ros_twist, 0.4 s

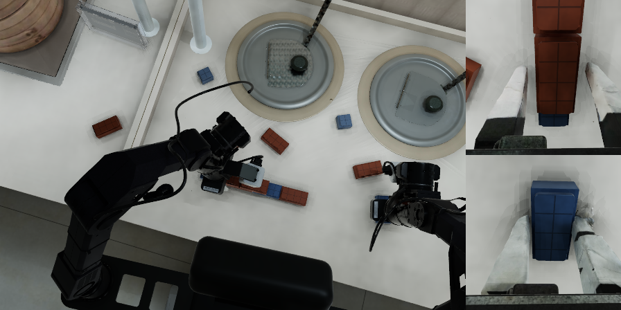R 278 -301 16, 14 2 -99, 15 -99 0, 32. L 277 72 33, -1 -28 -96, -100 6 -1, 48. Camera 121 28 967, 22 4 -97, 20 -98 0

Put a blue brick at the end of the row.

right_twist: {linear: {x: 0.005, y: 0.054, z: 0.066}, angular: {x: -0.01, y: -0.03, z: 0.52}}
right_gripper: {position: 0.019}
left_twist: {linear: {x: 0.039, y: 0.004, z: 0.098}, angular: {x: 0.03, y: -0.09, z: -0.11}}
left_gripper: {position: 0.047}
